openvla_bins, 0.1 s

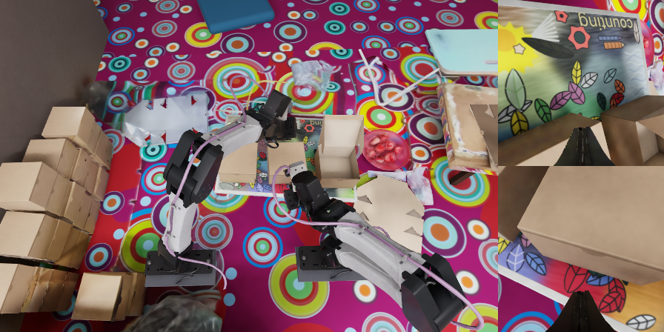R 137 63 908, -23 -27 93, 94 -30 14, 0. L 142 -113 956, 55 3 84, 84 -4 -55, 0. Camera 919, -2 -46 -89

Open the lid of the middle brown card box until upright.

126 129 129 127 128 128 0 127 127 129 126 128 128 0
